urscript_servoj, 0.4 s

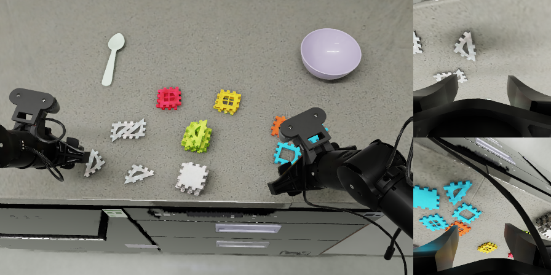R joints 32 72 -49 -3 47 9, 251 -153 97, 36 25 -90, -45 89 7, 62. L joints 3 73 -49 -7 47 18, 288 299 90, 43 -13 -89, 20 98 -5, 62. Camera 4 -5 715, 45 4 -89, 2 -100 -3
servoj([0.5596, 1.2645, -0.8599, -0.0580, 0.8144, 0.1612]) # right
rq_move(71) # right
servoj([0.0597, 1.2768, -0.8509, -0.1288, 0.8198, 0.3060]) # left
rq_move(70) # left

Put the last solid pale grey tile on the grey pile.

halt
